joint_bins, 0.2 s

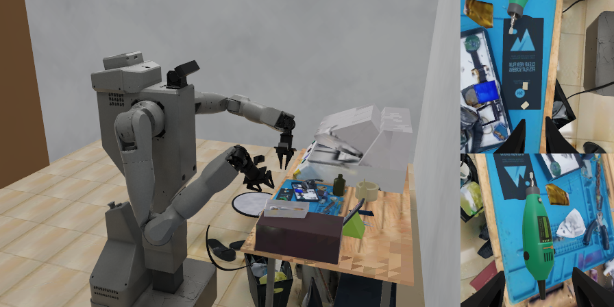R joints -13 -13 21 126 64 -41 93, 501 -27 117, 47 43 -77, 88 -19 43, 61. L joints 58 68 -64 -109 22 37 68, 521 227 117, 3 -45 -89, -100 -6 0, 18. Torso joints -450. Base. Head 0 57. Camera 891 -1664 882, -30 89 -34, 95 32 0

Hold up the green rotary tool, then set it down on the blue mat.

128 128 128 128 128 128 128 178 128 128 128 128 128 128 128 53 128 128 128 128 128 128
